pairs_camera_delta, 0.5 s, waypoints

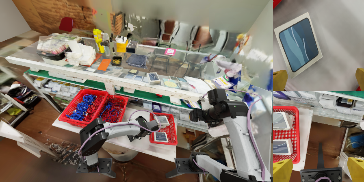R 364 156 641, 1 37 93, 100 4 -3, 73. L 3 287 783, -15 33 93, 85 -44 29, 91. Camera 858, 0 -66 -75

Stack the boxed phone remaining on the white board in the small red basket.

R: position x=+0 y=+0 z=+0 grip=-1 | L: position x=-29 y=+8 z=+2 rotation rx=-2.3 ry=-13.2 rz=-10.0 grip=+1
